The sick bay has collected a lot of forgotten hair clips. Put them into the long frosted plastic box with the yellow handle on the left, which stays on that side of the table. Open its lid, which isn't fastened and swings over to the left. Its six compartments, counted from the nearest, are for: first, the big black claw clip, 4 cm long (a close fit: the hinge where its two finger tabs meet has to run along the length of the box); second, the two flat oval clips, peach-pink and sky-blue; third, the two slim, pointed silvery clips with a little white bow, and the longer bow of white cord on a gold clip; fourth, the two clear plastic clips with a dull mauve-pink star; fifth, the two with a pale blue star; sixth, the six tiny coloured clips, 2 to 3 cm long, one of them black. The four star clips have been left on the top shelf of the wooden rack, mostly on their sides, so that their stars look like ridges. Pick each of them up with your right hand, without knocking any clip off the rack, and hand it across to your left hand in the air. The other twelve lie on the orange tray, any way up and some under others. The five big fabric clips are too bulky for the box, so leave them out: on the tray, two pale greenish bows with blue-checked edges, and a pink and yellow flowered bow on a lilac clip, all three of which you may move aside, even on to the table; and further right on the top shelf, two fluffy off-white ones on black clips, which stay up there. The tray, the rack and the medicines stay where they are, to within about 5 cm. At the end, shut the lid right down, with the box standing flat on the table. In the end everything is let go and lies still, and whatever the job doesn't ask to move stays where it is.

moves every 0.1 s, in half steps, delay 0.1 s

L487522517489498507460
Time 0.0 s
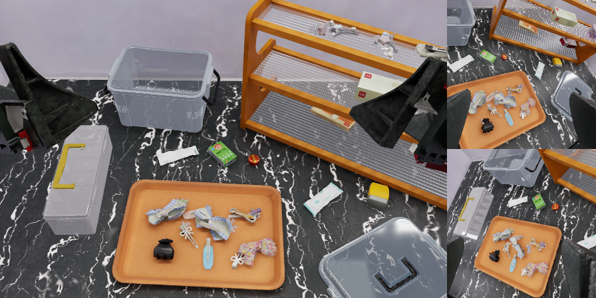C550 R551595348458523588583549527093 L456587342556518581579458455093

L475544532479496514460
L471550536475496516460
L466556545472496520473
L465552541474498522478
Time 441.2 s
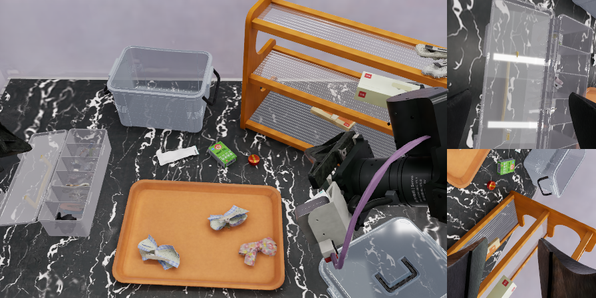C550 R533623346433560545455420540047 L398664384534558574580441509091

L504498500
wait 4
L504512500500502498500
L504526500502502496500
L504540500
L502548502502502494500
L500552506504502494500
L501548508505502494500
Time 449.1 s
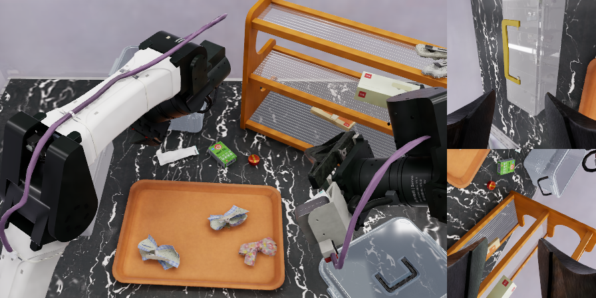C550 R533623346433560545455420540047 L453643382436564542570571498046

hold
hold
hold
hold
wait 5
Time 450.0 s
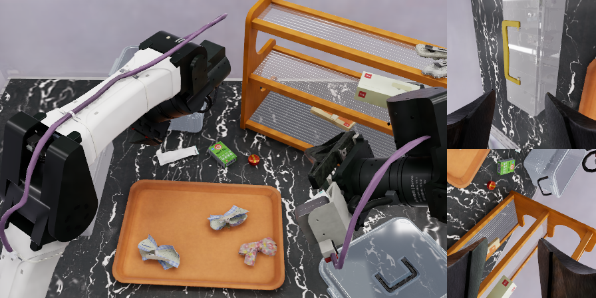C550 R533623346433560545455420540047 L453643383436564543570571498046

hold
hold
hold
hold
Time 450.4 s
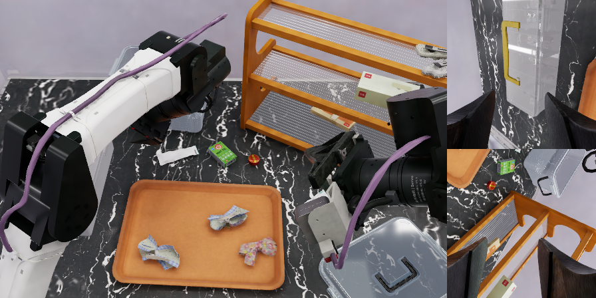C550 R533623346433560545455420540047 L453643383436564543570571499046

done
